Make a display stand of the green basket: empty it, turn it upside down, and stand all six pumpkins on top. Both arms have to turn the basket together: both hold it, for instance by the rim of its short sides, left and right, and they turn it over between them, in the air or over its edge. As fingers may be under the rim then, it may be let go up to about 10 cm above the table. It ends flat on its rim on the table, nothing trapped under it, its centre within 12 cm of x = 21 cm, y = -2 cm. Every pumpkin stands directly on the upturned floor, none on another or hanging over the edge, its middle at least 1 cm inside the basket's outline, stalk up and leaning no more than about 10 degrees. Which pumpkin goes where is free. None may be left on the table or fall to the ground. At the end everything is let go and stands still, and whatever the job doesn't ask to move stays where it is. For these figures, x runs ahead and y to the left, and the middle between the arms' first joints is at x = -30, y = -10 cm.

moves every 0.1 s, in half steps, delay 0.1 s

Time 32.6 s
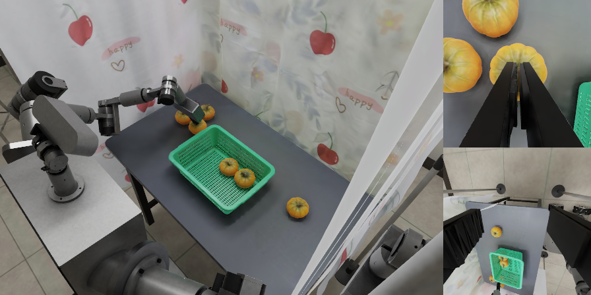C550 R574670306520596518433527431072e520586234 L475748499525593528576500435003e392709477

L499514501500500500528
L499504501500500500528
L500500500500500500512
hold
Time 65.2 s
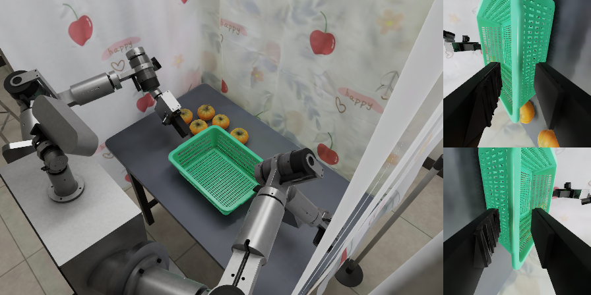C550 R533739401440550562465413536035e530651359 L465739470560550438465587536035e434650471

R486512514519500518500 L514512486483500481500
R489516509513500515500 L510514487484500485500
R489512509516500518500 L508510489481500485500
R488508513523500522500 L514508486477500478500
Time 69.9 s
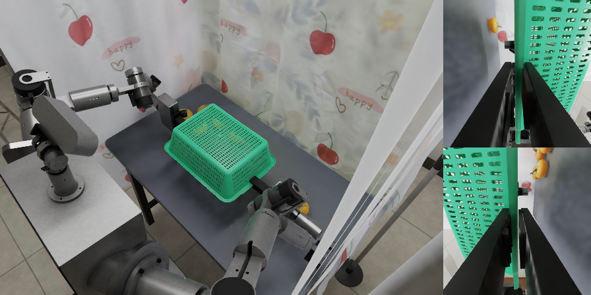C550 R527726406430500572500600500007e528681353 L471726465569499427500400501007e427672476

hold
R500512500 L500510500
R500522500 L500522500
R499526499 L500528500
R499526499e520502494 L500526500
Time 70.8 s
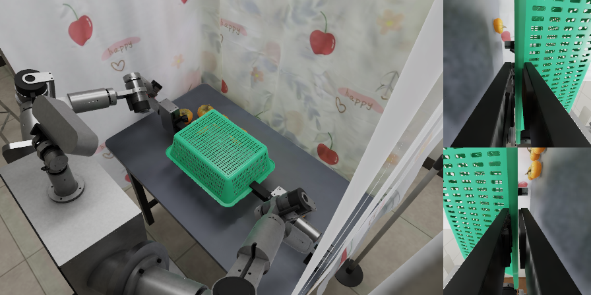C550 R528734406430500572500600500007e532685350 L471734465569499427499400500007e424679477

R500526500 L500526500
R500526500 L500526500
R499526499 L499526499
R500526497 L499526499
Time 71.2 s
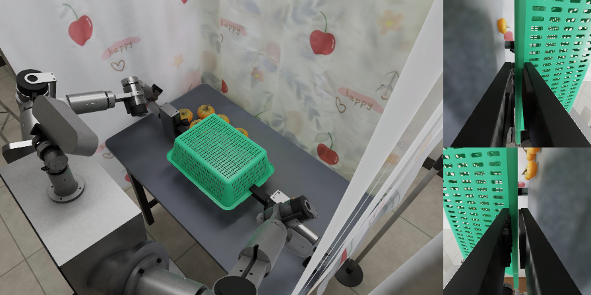C550 R528740406430500572500600500007e534689348 L471739465569500427499400500007e421684478

R500526500 L497526500
R500526500 L499526501
R500516500500500500516 L500516500500500500515
R500504500500500500516 L499506499500500500515
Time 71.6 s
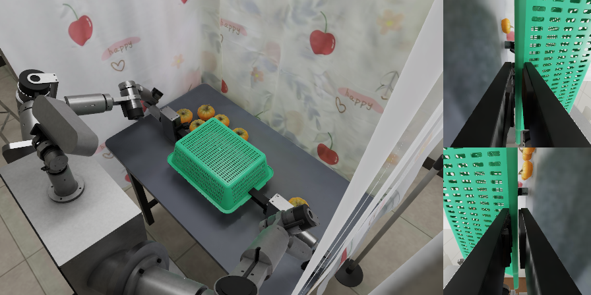C550 R527745406430500572500600500010e535693345 L471744465569500427499400500010e417688478

R501500499500500500508 L500500500500500500508
hold
hold
hold
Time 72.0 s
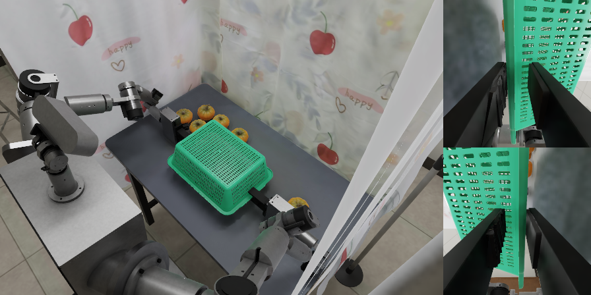C550 R527745406430500572500600500022e535693345 L471745465569500428500400500021e417688478

R500512500490500490500 L500514500510500510500
R500526500480500481500 L499526501520500519500
R499526501477500478500 L500526500523500522500
R500526500478500479500 L500528500523500522500
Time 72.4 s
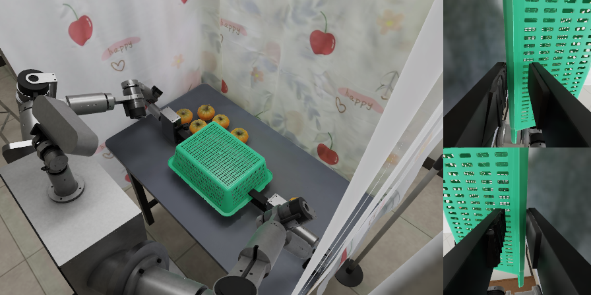C550 R528749406431513572509599490022e532689348 L471748466569512429508401491021e421685476

R500516500487500488500e490470519 L500516500513500512500
R499516501486500486500e490468519 L500516500513500512500
R501524501480500481500 L499526501520500519500
R499512501488498486500 L503516500513502512500
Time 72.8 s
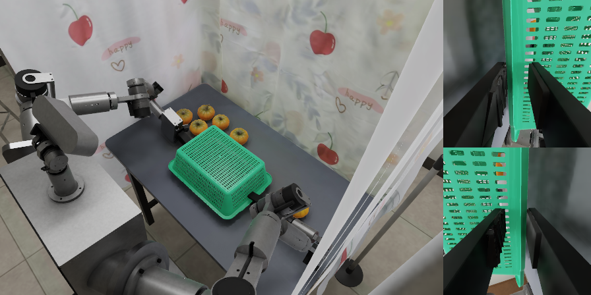C550 R528754406435531569521595477022e528682353 L471754466567530432521405479021e428679471

R500514500488500486500 L501514499513502512500
R503524497480500481500 L499524501520500519500
R507510493481498482500 L492512509522500521500
R514496486484500485500e488452519 L483498517519500518500
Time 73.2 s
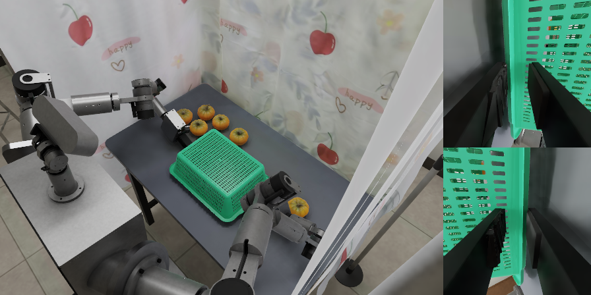C550 R528758405439547564533588466022e523677356 L470758466561546436533411467021e434674465

R514494486487500488500e496454516 L486494517514500514500
R518472487488500489500 L479476524519502515500
R524458478487500488500 L469458532522500521500
R517446486493500490515 L476430527519500518515
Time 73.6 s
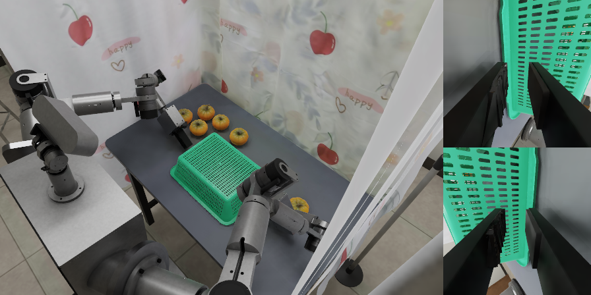C550 R532755401444560558541580457022e520667359 L466754471554562443543422455021e440667458

R510442493497500494515 L485412519516500512515
R504442499499500499513e502436507 L500406517510500507514
R501442501500500500510e507432504 L513404515503500503510e504424493
R504438507 L526404525e497424506
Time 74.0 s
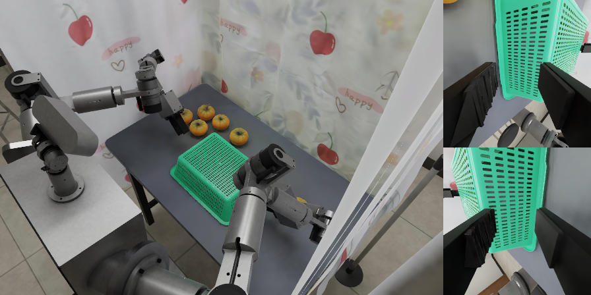C550 R534744399446563556544578454045e518657361 L463737474548572449550430449045e444653452

R509440508 L537402533
R507462507 L526438525
R506482506e510470498 L514472514
R504492504e514472497 L509486508
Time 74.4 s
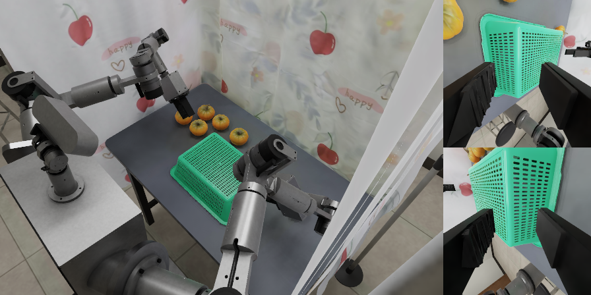C550 R535734400446563556544578455046e518648361 L469721480549572450549430448046e443642453

R503488506 L509486508
R503492503 L507488507
R503494503 L507490507
R501494501 L506490506
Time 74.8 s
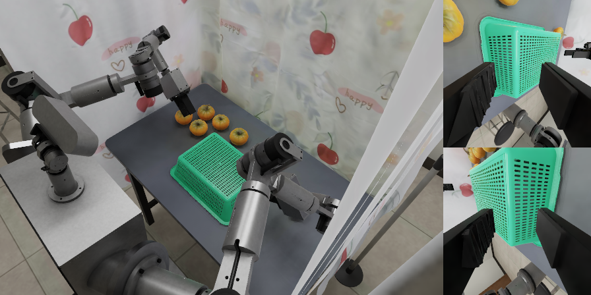C550 R536733401446563556543578455046e520645361 L470719481548571449550430449046e442641454

R501494501e510478496 L506492506
R501494501e513476496 L506494506
R501492504 L504494504
R501496501 L501494504
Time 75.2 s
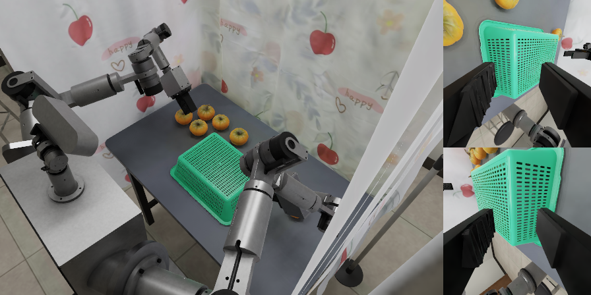C550 R536731401446563556543578454046e521642360 L472717482548571449549430449046e442640454

R501496501 L501494504
R501496501 L503494503
L503494503
R500498500e510484496 L503496503
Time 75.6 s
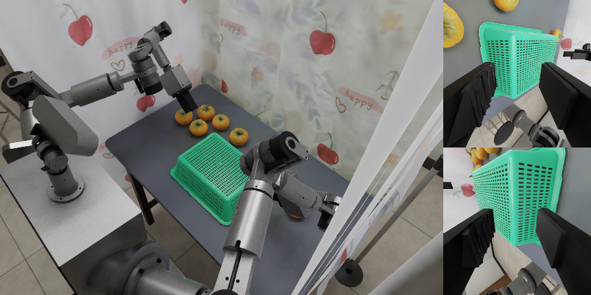C550 R536731401446563556544578455046e521641360 L472716483548571449550430449046e442639455

R501498501e510482496 L503496503
R500494503 L503496503
R501496501 L503496503
L503498503
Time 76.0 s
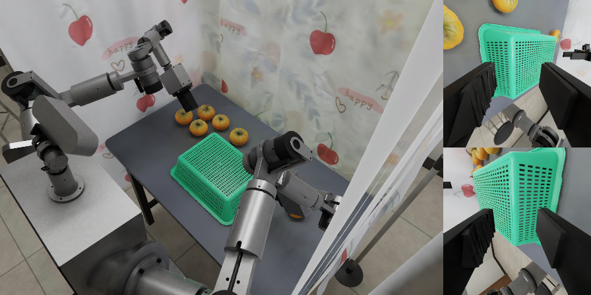C550 R537730402446563556543578455046e523639360 L473715483548571449549430449046e441639455

R500498500 L501498501
R500498500 L501496501
R501498501 L503496503
Re507488496 L503496503
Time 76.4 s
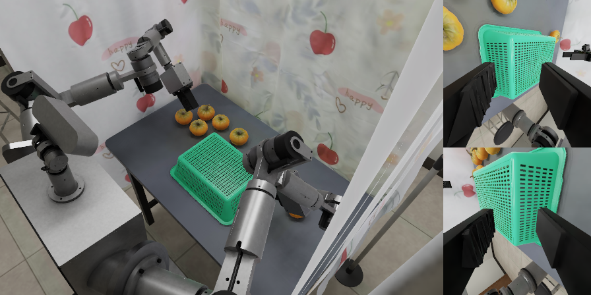C550 R537730402446563556544578455046e523639359 L473715484548571449550430449046e441638455

R500498500e507486496 L503496503
R500496500
hold
hold
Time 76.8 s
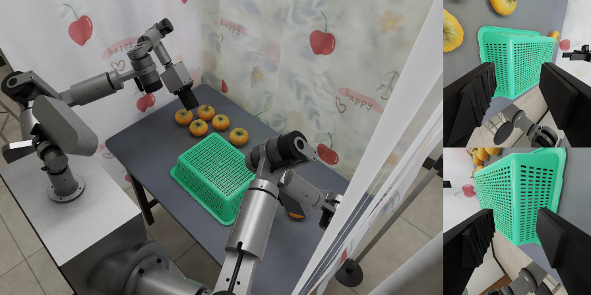C550 R537729402446563556543578454046e524637359 L474714484548571449550430449046e441638455

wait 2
R501506499498494493500e499496499
R508518494498480479500e499488499
R521532487498462462500e499480496
R539538482498444445500e497470494
R562532485499432432500e496464493
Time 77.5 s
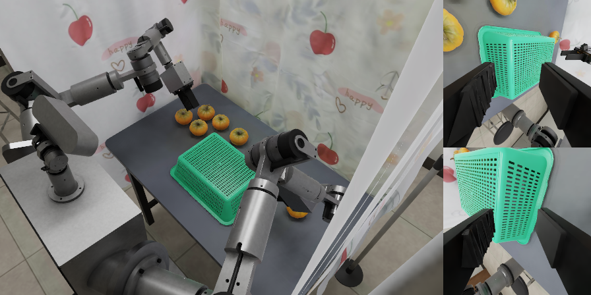C550 R541735399451576544568564465046e523634358 L474714484548571449550430449046e441638455

R586520491500426428500e494462492
R602502501500426431500e496464490
R603486511500432436500e498468490
R588476518499446449500e497474492
